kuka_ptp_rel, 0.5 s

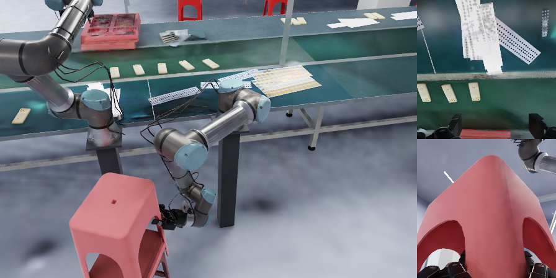R joints -145 2 106 -143 104 -9, -387 126 -143, -25 79 56, 95 32 -2, 68. L joints 73 -126 111 -104 -82 -15, 377 362 429, 48 -1 -88, 1 100 0, 87. Camera -1386 65 1016, 78 -15 -61, -19 -98 0

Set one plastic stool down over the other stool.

R: GRIP(26.4)
